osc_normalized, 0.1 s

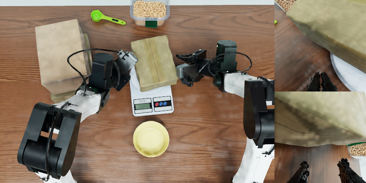R 474 -108 55, 47 75 -46, 63 8 77, 29. L 448 94 69, 69 -37 -62, -64 -71 -28, 0. Camera 39 34 921, 35 2 -94, 0 -100 -2

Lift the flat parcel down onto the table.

[0.000, 0.000, 0.000, 0.000, 0.000, 0.000, 0.34, 0.000, 0.000, 0.000, 0.000, 0.000, 0.000, 1.00]
